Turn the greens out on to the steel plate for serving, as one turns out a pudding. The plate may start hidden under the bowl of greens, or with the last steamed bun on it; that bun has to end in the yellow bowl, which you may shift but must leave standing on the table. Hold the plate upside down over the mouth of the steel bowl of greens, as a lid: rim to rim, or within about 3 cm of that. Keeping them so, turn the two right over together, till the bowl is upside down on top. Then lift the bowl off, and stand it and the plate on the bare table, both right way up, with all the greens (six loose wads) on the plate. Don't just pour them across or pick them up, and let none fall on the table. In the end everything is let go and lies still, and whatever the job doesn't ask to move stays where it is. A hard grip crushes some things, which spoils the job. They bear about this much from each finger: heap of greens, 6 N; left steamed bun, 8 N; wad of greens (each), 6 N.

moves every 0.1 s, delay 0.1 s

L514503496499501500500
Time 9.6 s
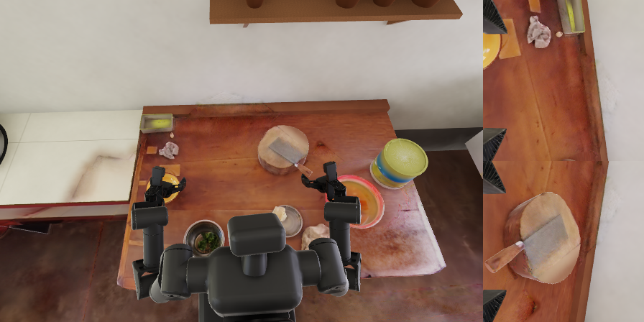C561 R589799401475559576595499532108e599788280 L425801394518560578597499478108e424788273

L529506492499503501500
L524505494499503500500
L523507493498503500500
L529507491498503501500
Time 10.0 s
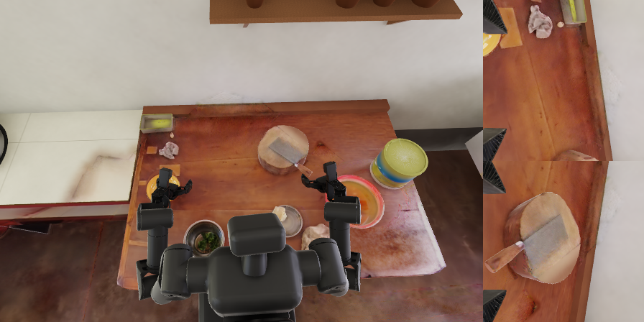C561 R589799401475559576595499532108e599788280 L433803392520561577597500475108e426789272

L537508489498504501500
L537509490499504501500
L536509490499504501500
L536509489498504500500
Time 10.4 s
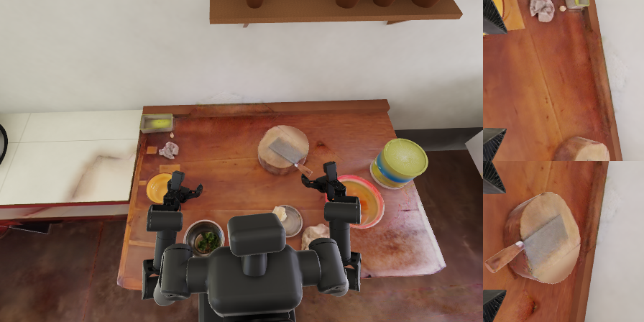C561 R589799401475559576595499532108e599788280 L446806388522563574596501471108e430791271

L536508489498504500500
L536508489498504501500
L536509489498504501500
L537509490498504500500
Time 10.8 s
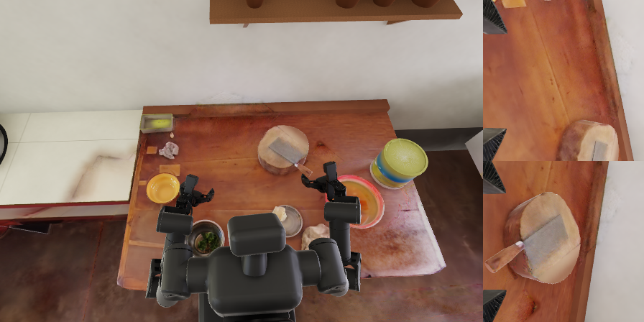C561 R589799401475559576595499532108e599788280 L458809385525565572594501467108e434792270

L536509490498504500500
L536508490499504501500
L536508490499503501500
L537509488498504500500
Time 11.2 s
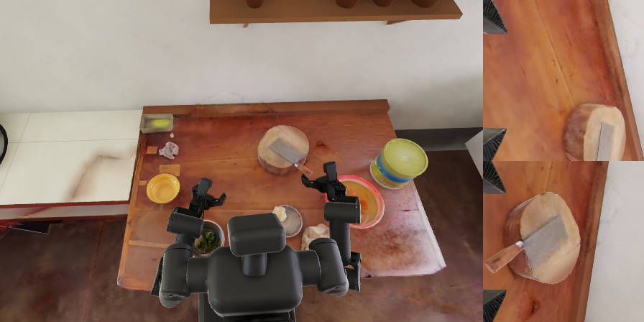C561 R589799401475559576595499532108e599788280 L474813381527567569592502462108e439793270

L536509489498504500500e506501502
L535510490498503501500e507501502
L534510490498503501500
L536509489498504500500
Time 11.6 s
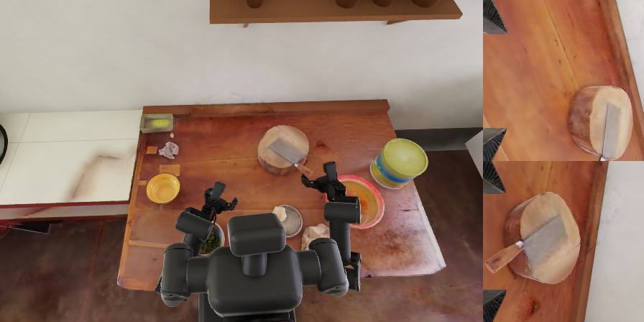C561 R589799401475559576595499532108e599788280 L488817376529569566591502458108e443794270

L535510490498504500500
L535511490499504501500
L535510490499504501500
L536510490498503500500
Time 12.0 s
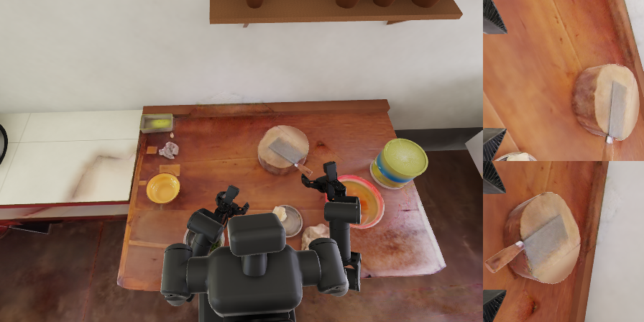C561 R589799401475559576595499532108e599788280 L502821372532571563588502453108e448795270

L535510491498503500500
L535511490498504500500e511501505
L534511491499504501500
L534511491499504501500
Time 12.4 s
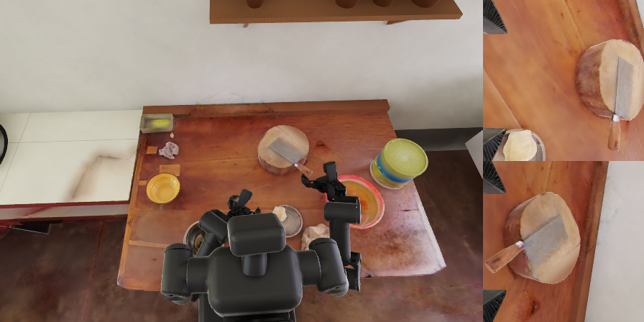C561 R589799401475559576595499532108e599788280 L515826369534573560586502449108e454796271

L535511490498504501500
L534512491498505501495
L534513492498505501495
L532514492498505502500
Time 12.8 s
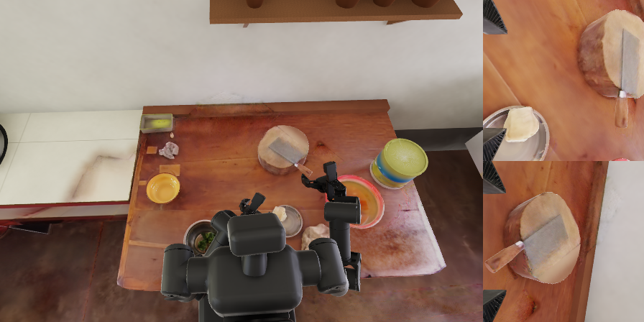C561 R589799401475559576595499532108e599788280 L529831365536575556583502444108e460795274

L533514491497506502500e507499517
L530514492497506501500e502499522
L523511496498505501500
L518510496498504502500
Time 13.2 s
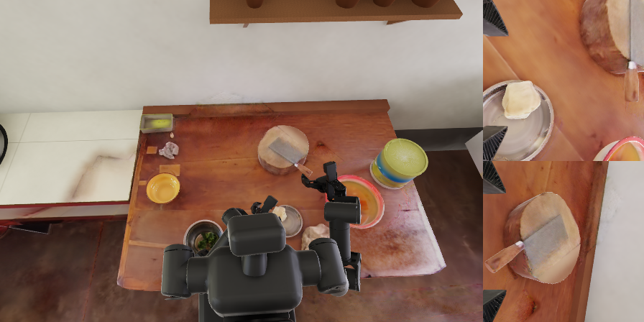C561 R589799401475559576595499532108e599788280 L542837361539578549578500438105e463795280

L515508497499504501500
L511507500499504501500
L509508498499503501500
L508506499499502501500
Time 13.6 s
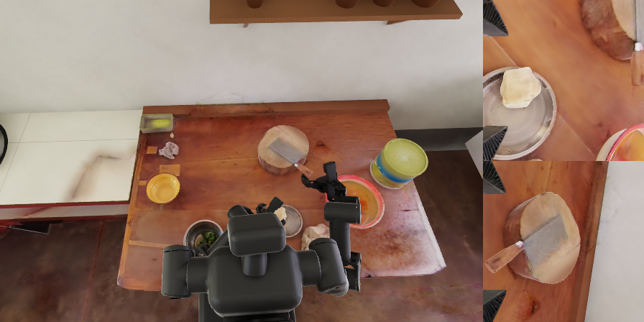C561 R589799401475559576595499532108e599788280 L547840360540580545575500433105e463794285

L507505498499502501500e495498514
L506503500500502500500e494498515
L504505500500502501500
L505505499499502501500
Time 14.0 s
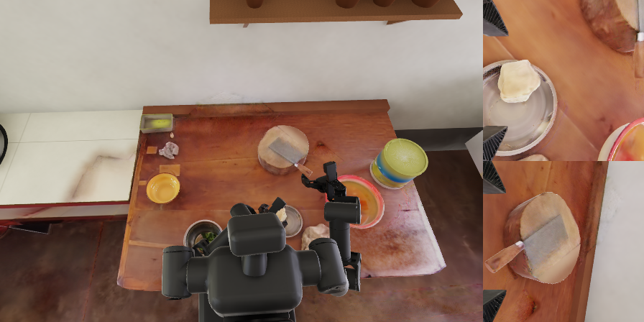C561 R589799401475559576595499532108e599788280 L550843359541580543573500431105e461794290

L505502499
L502501500e494498510
Le494498509
L498501502
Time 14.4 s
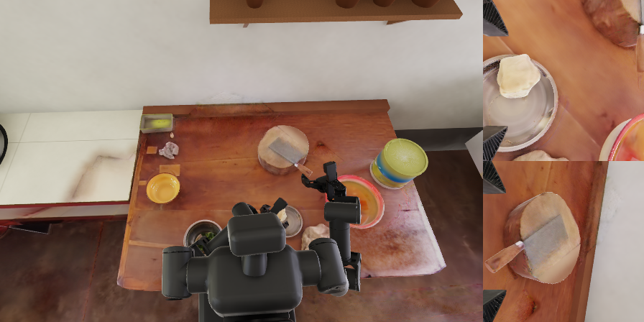C561 R589799401475559576595499532108e599788280 L551843358541581542572499430105e461793292

hold
hold
hold
hold
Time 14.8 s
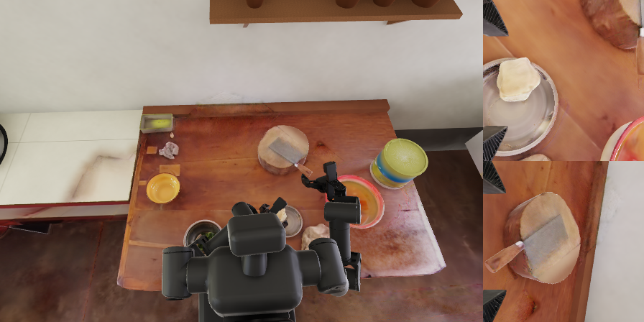C561 R589799401475559576595499532108e599788280 L551844359541581542572500430105e460793293

hold
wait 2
L502512505500501500495
L504524510500501500495
L503528513501500502495
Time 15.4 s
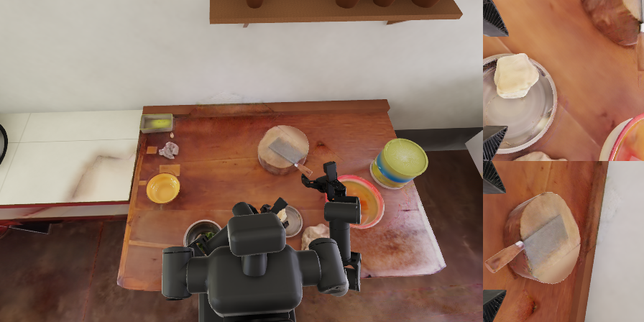C561 R589799401475559576595499532108e599788280 L553846360542581541571499430104e460793294

L507524512501500501495e501494518
L510518510500500500495e501494519
L505516511500500501495
L504510508500500501495
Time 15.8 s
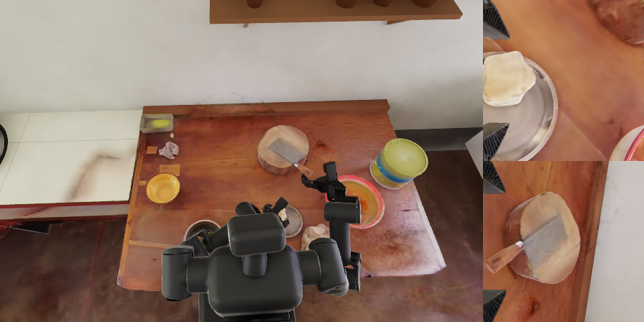C561 R589799401475559576595499532108e599788280 L555856364542581542571499430099e460791300

L503507505501500501495
L502503503501500500495
L500501501500501500495e497498506
L500499502500500500495e497498506
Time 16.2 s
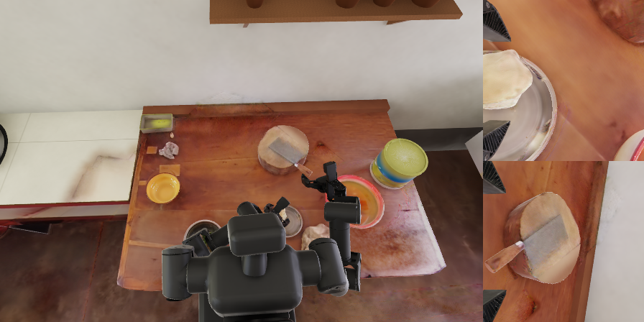C561 R589799401475559576595499532108e599788280 L557858365542581542571500430095e462790301

L498500503501500501495
L499501501500500500495
L499501501500500500495
L499500502500500500495
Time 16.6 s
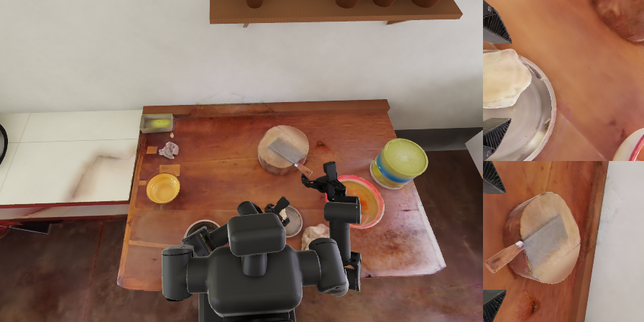C561 R589799401475559576595499532108e599788280 L557858365542581542571500430091e461790303

L499500501500500500495
L499500501500500500495
L500500500500500500495
L501499500500500500495
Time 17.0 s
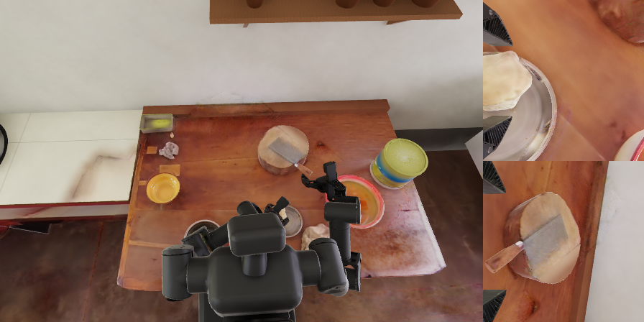C561 R589799401475559576595499532108e599788280 L556858366541581542571500430087e461790303

L501500500500500500495
L501500500500500500495
L500500499500500500495
L500499499500500500495
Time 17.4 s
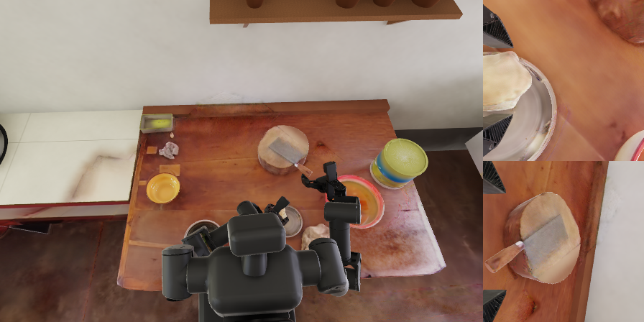C561 R589799401475559576595499532108e599788280 L556858366541581542571500430083e461790303

L500500500500500500495
L500500499500500500495
L500500499500500500495
L500500500500500500495
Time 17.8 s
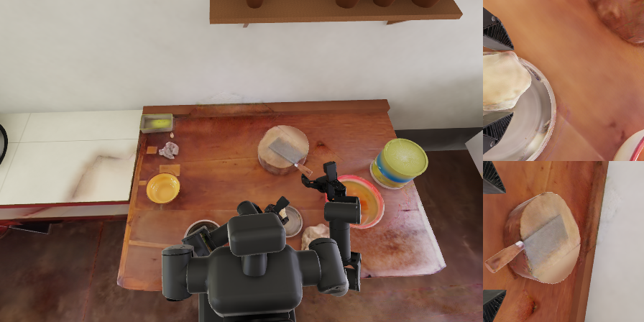C561 R589799401475559576595499532108e599788280 L556858366541581542571500430078e461790303

L500500500500500500495
L500500500500500500495
L500500500500500500495
L500500500500500500495
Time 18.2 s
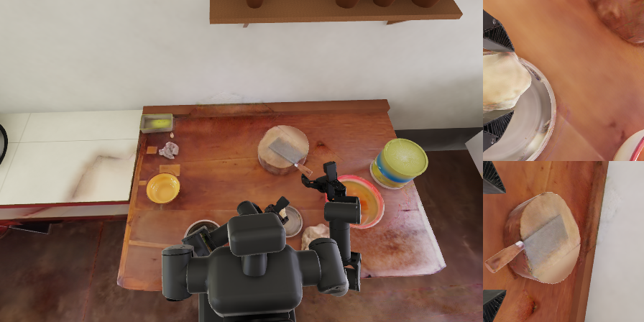C561 R589799401475559576595499532108e599788280 L556858366541581542571500430074e461790303

L500500500500500500495
L500500500500500500495
L500500500500500500495
L500500500500500500495
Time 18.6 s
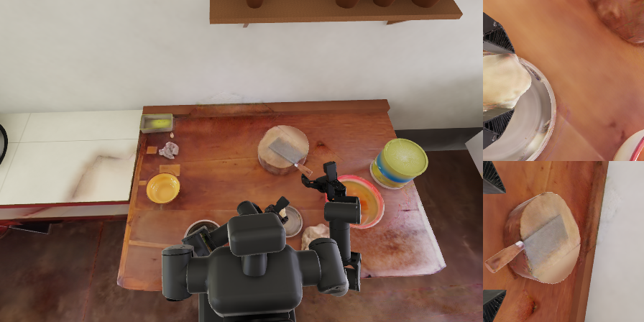C561 R589799401475559576595499532108e599788280 L556858366541581542571500430070e461790303

L500500500500500500508
hold
hold
hold
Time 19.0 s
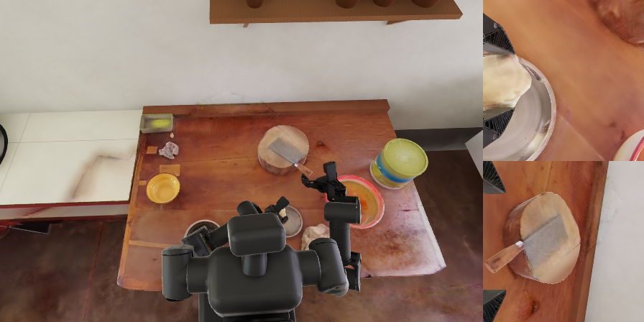C561 R589799401475559576595499532108e599788280 L556858366541581542571500430069e461790303

L500497500
L500494500
L500486500
L500480500
L498473503e494496509
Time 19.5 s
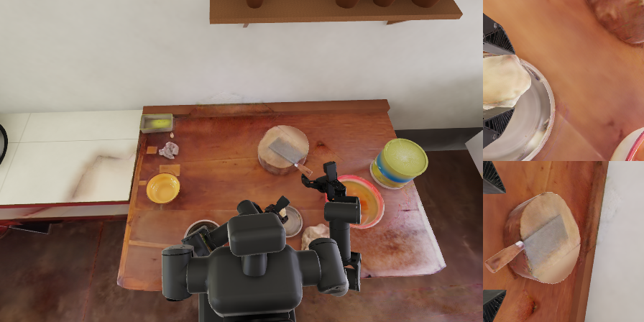C561 R589799401475559576595499532108e599788280 L556854365541581542571501430069e461789303

L496469504e492495512
L495480507
L499492504
hold
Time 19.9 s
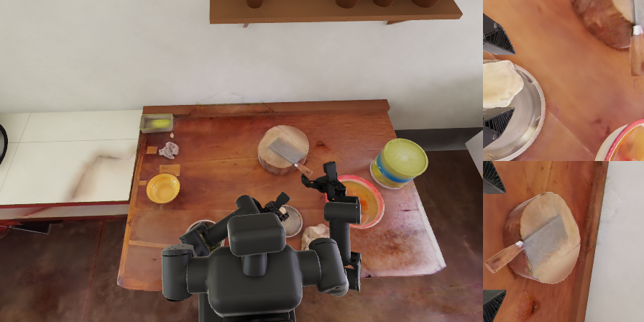C561 R589799401475559576595499532108e599788280 L555845366542581542571500430069e459788306

hold
hold
L498502499495498498523
L497504498490495496523
L496506498487493495518
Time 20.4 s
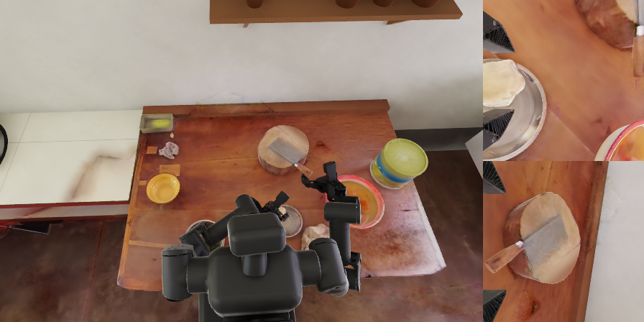C561 R589799401475559576595499532108e599788280 L555846366542582539572495431078e459788306

L497506496485493495508e499497506
L498510498488494496500e496495510
L497513505494496498500
L500515502497498499500
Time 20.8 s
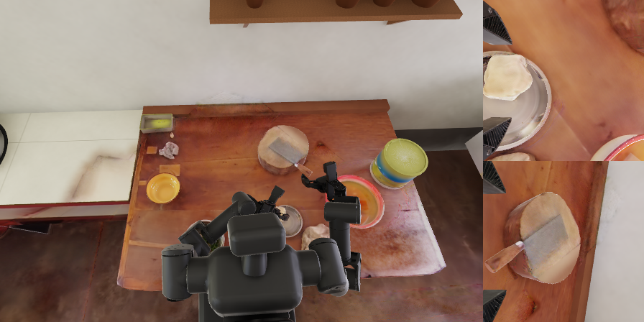C561 R589799401475559576595499532108e599788280 L554849364545585528577479440090e459788307

L502513502
L502510502e496495510
L503507501e495494512
L498506503
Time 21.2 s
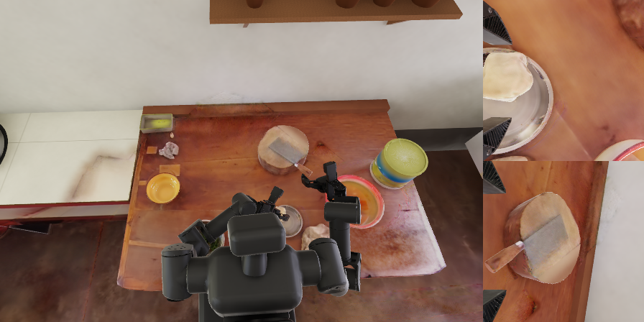C561 R589799401475559576595499532108e599788280 L555853365546585526577476441090e458787309

L500506501500501501495
L501507501500500500495
L502506502500500500495
L502504501500500500495e497494510
